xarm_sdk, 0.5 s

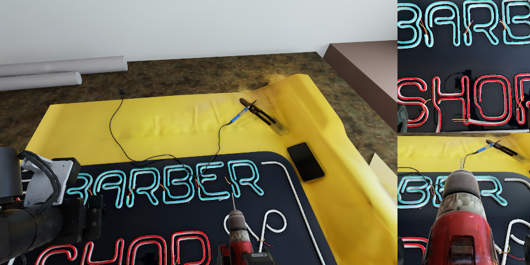R 188 -54 205, 93 -7 -36, -6 -100 4, 98. L 275 272 311, 48 0 -88, -2 -100 -2, 98. Camera 115 49 706, 65 -7 -76, -10 -99 0
right.set_servo_cartesian([188.2, -53.9, 205.1, 173.0, -68.6, 3.2])
right.set_gripper_position(850)
left.set_servo_cartesian([275.4, 271.6, 310.5, -178.9, -28.4, -1.7])
left.set_gripper_position(850)

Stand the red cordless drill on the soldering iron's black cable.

right.set_servo_cartesian([188.9, -51.5, 206.9, 177.8, -69.6, -0.9])
